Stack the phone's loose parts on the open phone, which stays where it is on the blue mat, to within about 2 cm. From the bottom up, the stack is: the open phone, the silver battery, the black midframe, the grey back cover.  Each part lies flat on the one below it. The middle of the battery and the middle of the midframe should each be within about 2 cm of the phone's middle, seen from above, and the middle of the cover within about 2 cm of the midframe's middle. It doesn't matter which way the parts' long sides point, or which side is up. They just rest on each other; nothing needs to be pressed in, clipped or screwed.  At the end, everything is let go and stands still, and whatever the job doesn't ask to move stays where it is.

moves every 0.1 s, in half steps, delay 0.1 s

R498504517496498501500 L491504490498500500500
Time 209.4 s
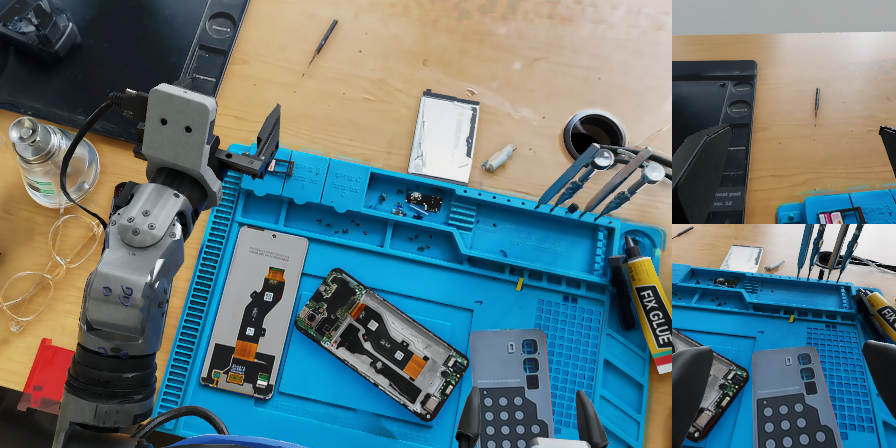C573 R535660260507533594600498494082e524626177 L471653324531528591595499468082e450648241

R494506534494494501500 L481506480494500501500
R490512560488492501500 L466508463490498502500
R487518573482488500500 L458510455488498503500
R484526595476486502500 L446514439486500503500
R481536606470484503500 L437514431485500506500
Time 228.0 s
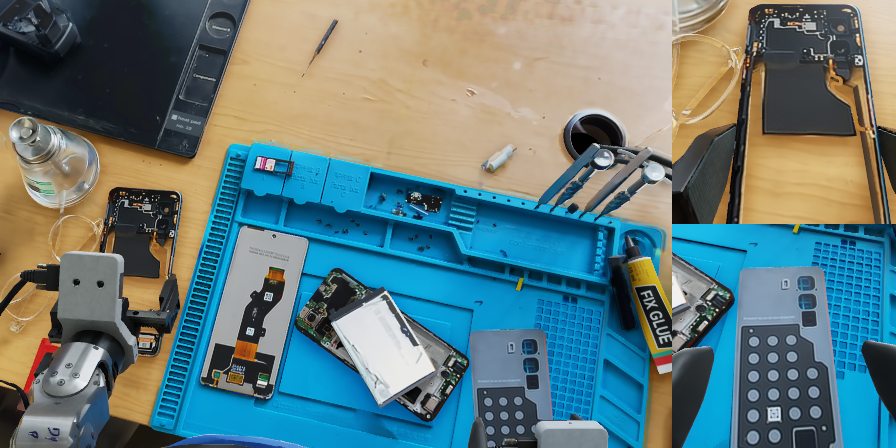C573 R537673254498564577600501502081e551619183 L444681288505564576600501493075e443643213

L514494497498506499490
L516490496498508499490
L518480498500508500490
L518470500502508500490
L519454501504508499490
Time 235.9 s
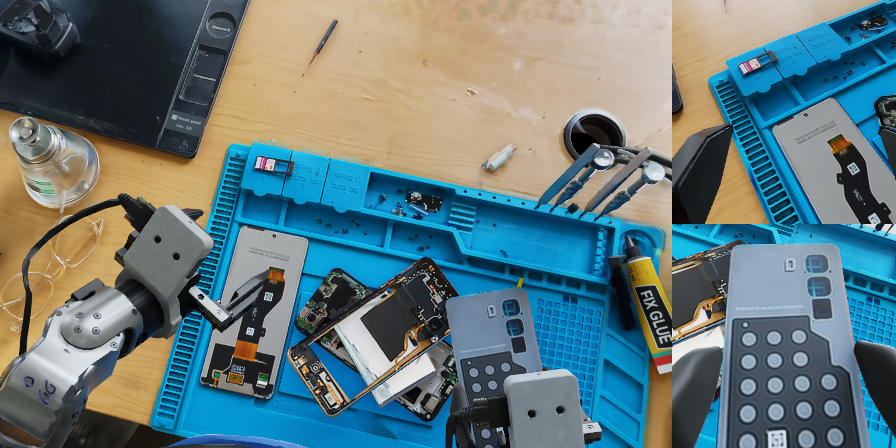C573 R529666263489563577599498516072e559624196 L471664293555555562575500434081e428640227

R401508531495464503490
R418516525494468501490
R432522523494472500490
R447530519496482499490
R457532517498490500490
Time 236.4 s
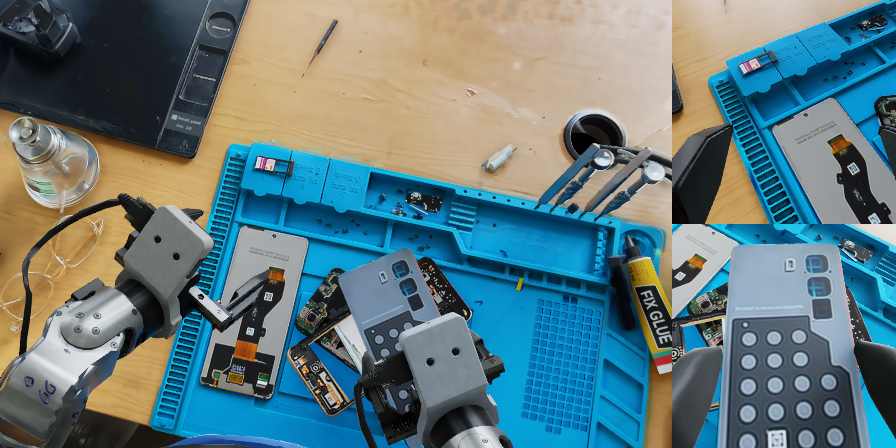C573 R510668271469564571592501540072e556637213 L471664293555555562575500434081e428640227

R476536510
R488530511
R497518511
R497510511
R496500509
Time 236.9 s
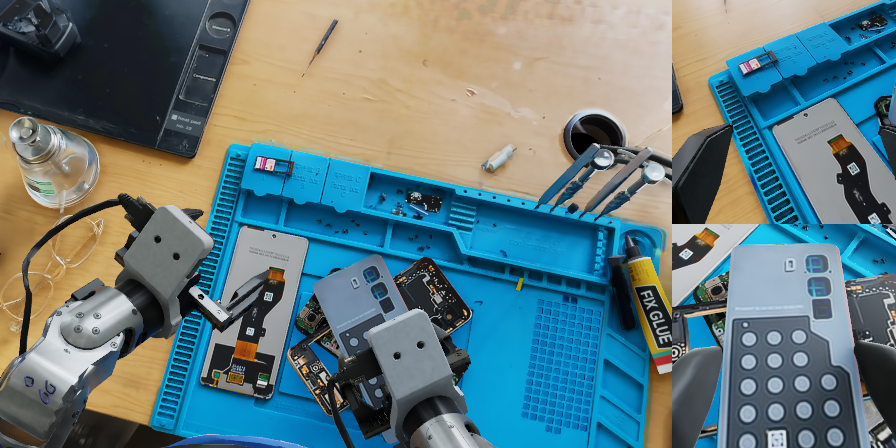C573 R505677272467565568590501543072e553640216 L471664293555555562575500434081e428640227

R498496509
R500494506
R499494504
R499494504
R499494504
R499494504
R499494504
R499496504
R499496504
R499496504
R499496502
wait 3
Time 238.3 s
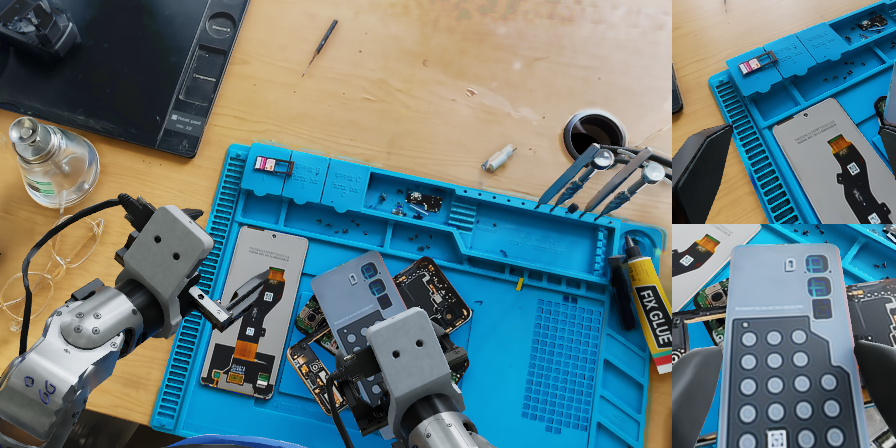C573 R505676273466564569590502543072e552640216 L471664293555555562575500434081e428640227

hold
R500500500500500500514
R500500500500500500510
R500500500500500500507
hold
hold
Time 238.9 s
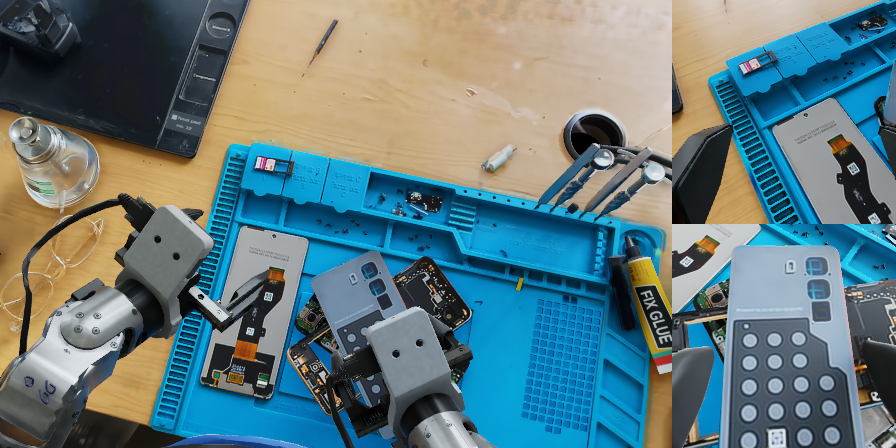C573 R505676273466564569590501543081e553640216 L471664293555555562575500434081e428640227

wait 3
R502482500
R502464500
R518450498500502500500
R536446497500504500500
R572462499502514501500
R595480499507524504500
